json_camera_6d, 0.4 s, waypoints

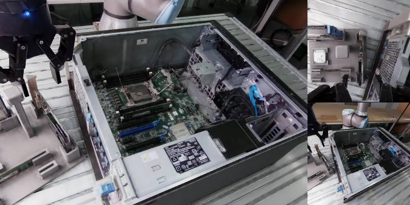R -197 -34 391, -16 65 75, 74 -42 52, 51. Camera 491, 16 -65 -74
{"arm": {"position": [-0.197, -0.034, 0.391], "rotation": [-0.650, -0.637, 0.414, 0.743, -0.419, 0.521], "gripper": 0.051}}

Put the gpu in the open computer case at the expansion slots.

{"arm": {"position": [-0.217, 0.046, 0.471], "rotation": [-0.637, -0.642, 0.426, 0.769, -0.494, 0.406], "gripper": 0.050}}
